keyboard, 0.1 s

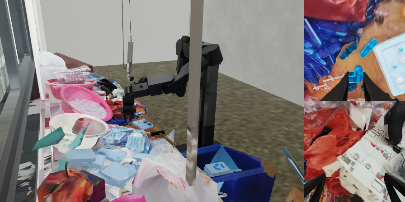R -173 689 2057, -76 60 -25, -33 -3 94, 99. L -162 757 1691, -6 98 18, 99 3 15, 23. Camera 807, 0 34 94, 100 0 0

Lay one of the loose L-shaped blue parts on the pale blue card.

L> x6
